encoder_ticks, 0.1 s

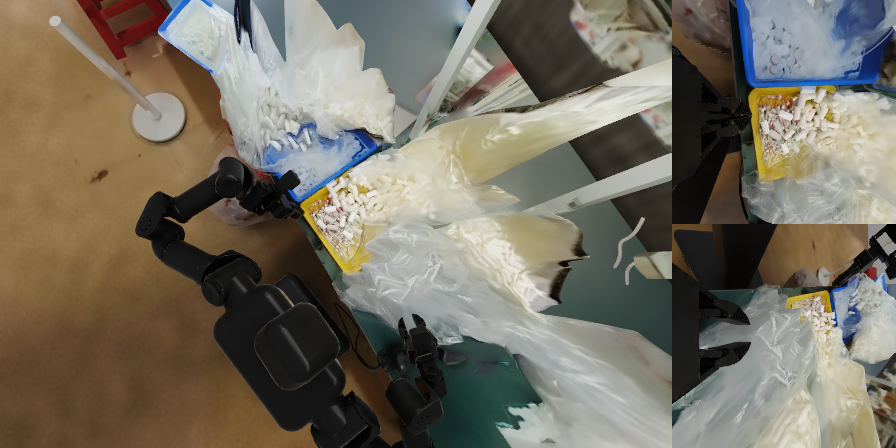R joints -8 -54 -5 -161 -10 89 73, 317 -187 201, 27 54 -80, 92 -39 5, 30. L joints 41 55 50 -131 117 78 28, 272 318 92, 34 -39 -85, -18 -92 35, 0. Camera 212 46 1458, 10 12 -99, 77 -64 0
1958,1428,1987,218,1937,3060,2883,30,2514,2679,2615,560,3377,2932,2363,0

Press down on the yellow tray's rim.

1693,1363,2154,290,1506,3065,2557,30,2526,2743,2584,615,3425,2913,2371,0
